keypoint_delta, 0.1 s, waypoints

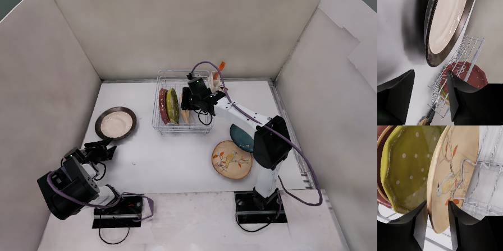R -14 681 528, -42 65 63, 91 32 28, 30. L -383 796 375, 3 49 87, -8 -87 50, 47. Camera 852, 0 86 52, 100 0 0

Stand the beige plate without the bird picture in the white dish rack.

R496506503504500504496496502 L499500501502500499503500499
